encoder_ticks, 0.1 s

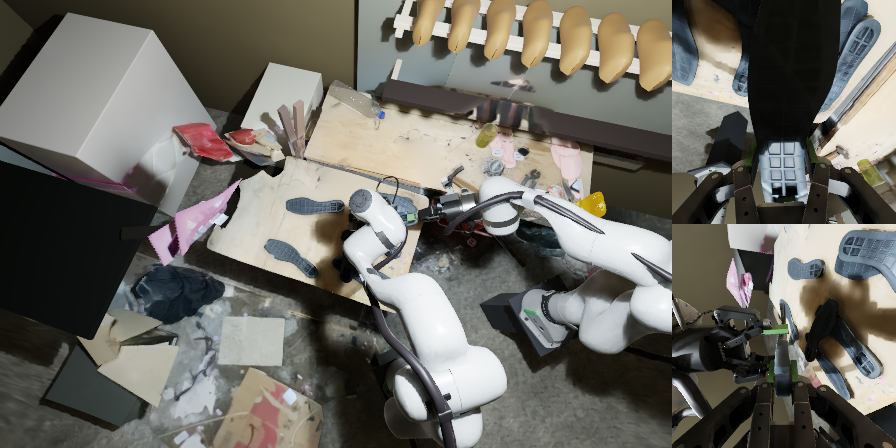R joints 41 5 -15 -134 109 137 -44, 512 59 238, 31 85 -42, -14 -39 -91, 15. L joints -7 10 -3 -118 -27 121 -61, 535 121 208, -13 -38 -92, 93 -38 3, 52. Camera 380 416 1349, 20 -10 -98, -43 -90 0
2514,2103,1872,521,3289,3603,1544,15,1966,2158,2014,710,1743,3420,1357,52

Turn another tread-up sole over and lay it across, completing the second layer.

2514,2101,1873,520,3291,3604,1543,0,1964,2162,2018,718,1747,3411,1353,11
